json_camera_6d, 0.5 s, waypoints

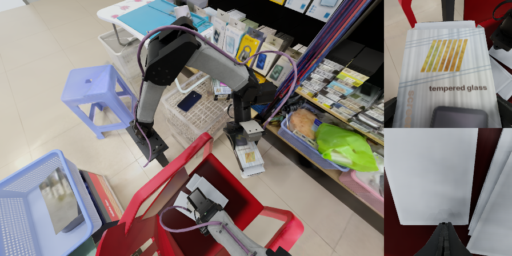R 67 383 621, 1 48 88, 48 -77 41, 0. L 196 60 519, 15 96 25, -98 18 -9, 80. Camera 1044, 0 -47 -88
{"right": {"position": [0.067, 0.383, 0.621], "rotation": [-0.876, -0.420, 0.239, 0.483, -0.772, 0.414], "gripper": 0.000}, "left": {"position": [0.196, 0.060, 0.519], "rotation": [0.130, 0.234, -0.964, -0.980, 0.181, -0.088], "gripper": 0.080}}

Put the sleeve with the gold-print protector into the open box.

{"right": {"position": [0.067, 0.393, 0.640], "rotation": [-0.870, -0.416, 0.265, 0.492, -0.766, 0.414], "gripper": 0.000}, "left": {"position": [0.196, 0.061, 0.519], "rotation": [0.130, 0.234, -0.964, -0.980, 0.181, -0.088], "gripper": 0.076}}
